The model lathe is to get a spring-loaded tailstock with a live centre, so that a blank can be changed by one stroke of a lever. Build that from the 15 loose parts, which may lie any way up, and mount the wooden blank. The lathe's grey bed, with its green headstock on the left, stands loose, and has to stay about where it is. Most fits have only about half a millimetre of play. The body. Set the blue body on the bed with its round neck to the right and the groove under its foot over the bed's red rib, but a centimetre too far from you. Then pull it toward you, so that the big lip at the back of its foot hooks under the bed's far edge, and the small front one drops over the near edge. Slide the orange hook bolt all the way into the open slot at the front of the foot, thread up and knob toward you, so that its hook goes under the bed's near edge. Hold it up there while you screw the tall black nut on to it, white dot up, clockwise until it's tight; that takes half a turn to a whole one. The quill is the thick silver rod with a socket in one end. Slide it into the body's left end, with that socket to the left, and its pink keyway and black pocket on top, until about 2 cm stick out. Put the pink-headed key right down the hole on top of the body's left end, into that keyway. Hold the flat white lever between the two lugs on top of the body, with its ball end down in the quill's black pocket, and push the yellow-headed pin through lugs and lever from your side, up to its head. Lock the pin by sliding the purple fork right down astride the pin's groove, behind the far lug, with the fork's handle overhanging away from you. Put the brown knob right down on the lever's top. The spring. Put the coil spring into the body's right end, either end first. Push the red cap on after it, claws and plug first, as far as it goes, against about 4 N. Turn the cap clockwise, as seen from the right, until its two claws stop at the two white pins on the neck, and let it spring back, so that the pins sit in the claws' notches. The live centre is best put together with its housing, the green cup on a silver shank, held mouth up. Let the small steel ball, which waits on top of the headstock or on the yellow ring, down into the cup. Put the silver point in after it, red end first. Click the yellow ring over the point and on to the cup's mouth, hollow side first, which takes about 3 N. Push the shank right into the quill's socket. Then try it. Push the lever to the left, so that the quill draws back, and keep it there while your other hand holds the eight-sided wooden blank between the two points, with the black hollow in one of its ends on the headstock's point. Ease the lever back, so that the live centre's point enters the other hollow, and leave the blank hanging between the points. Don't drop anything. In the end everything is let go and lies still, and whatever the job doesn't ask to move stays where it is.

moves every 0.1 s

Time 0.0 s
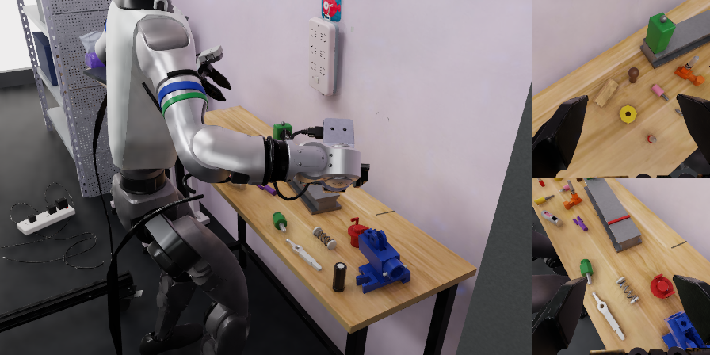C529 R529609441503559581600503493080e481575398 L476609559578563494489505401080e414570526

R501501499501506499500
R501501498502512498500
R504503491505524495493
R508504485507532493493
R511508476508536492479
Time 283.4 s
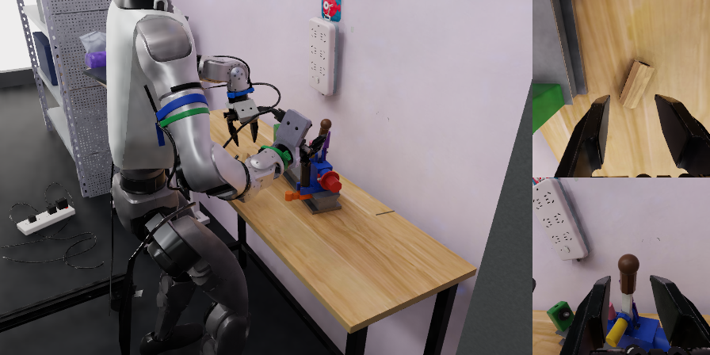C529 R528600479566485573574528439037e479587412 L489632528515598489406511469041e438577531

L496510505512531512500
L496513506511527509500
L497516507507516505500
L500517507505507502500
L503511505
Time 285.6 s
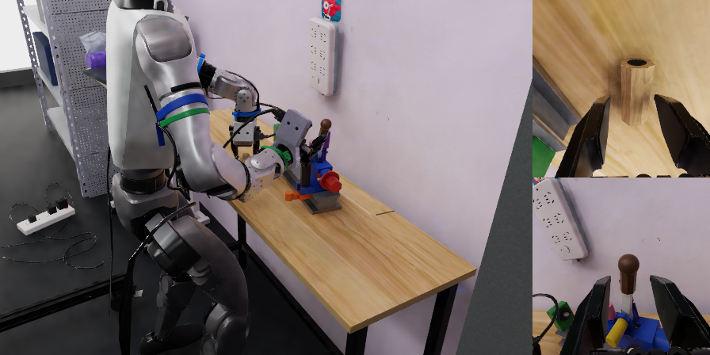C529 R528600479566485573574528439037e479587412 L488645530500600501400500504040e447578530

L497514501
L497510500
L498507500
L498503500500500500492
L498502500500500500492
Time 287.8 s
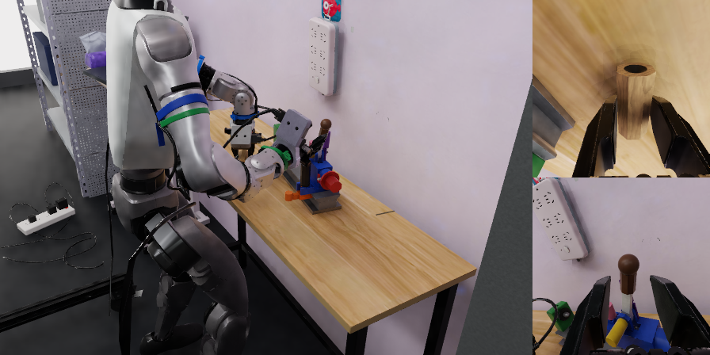C529 R528600479566485573574528439037e479587412 L487645531500600502400500505026e446578530

L519467490497495483490
L532466482495493471490
L548461477494490463490
L559454477496488460490
L561457482497486459490
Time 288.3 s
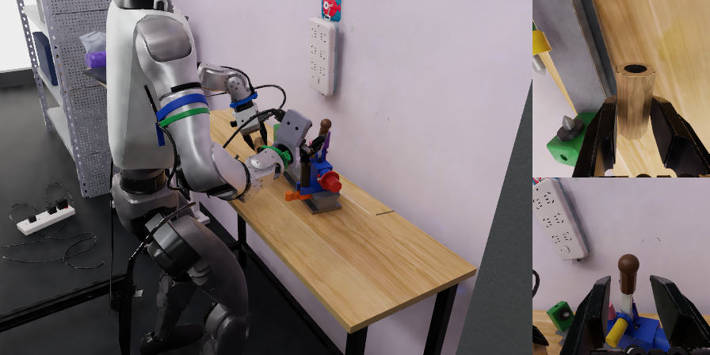C529 R528600479566485573574528439037e479587412 L501631521541591496409540491026e438579529

L555463488497485460490
L539477501499487468490
L527488508500489475490
L516498510501494486490
L512502506500497493490
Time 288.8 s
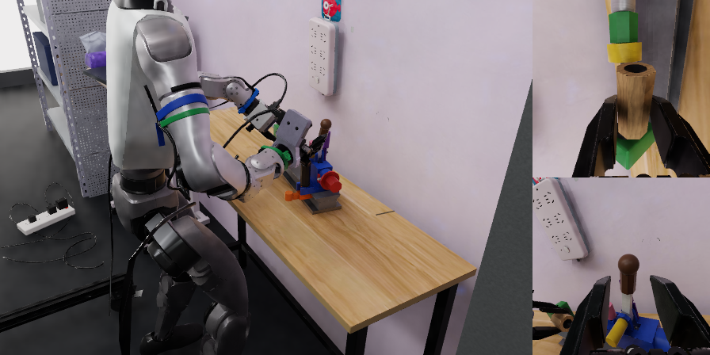C529 R528600479566485573574528439037e479587412 L514625521571570503432570477026e437584522

L507501503
L506498499
L504497499
L504497499
L504496499
L504496498
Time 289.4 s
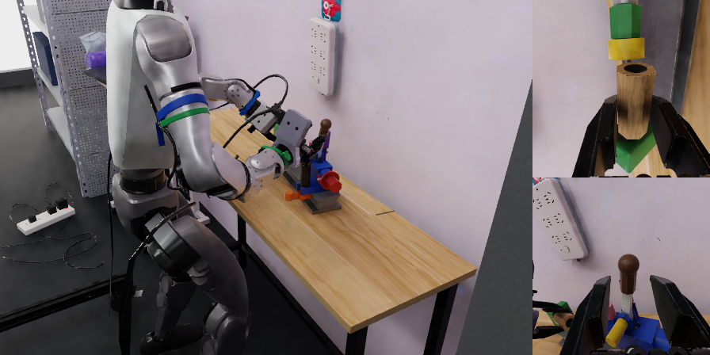C529 R528600479566485573574528439037e479587412 L515626522572570504433570477026e437584522

L503497498
L503497499
L502498499
L501499499
hold
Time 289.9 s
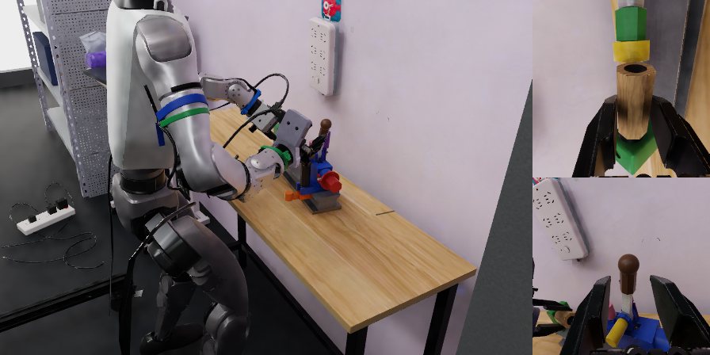C529 R528600479566485573574528439037e479587412 L516625522573569503434571477026e438584522

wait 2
R504498504
R508497509501499500500
R512497512
R512499512
R510500509
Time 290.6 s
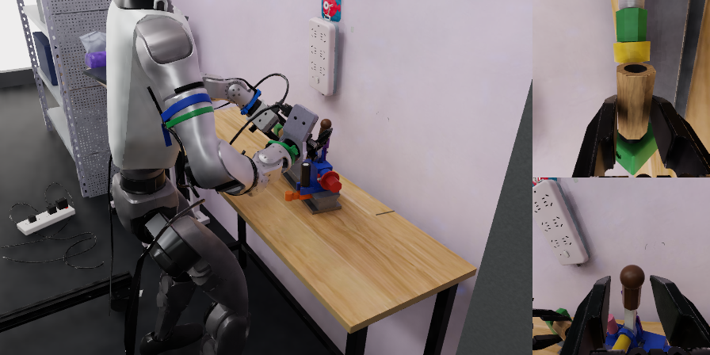C529 R532598483565483574575529440037e481587415 L516625522573569503434571477026e438584522

R508500508
R506500505
R505500504
R503500501500501500492
R502500500500500500492
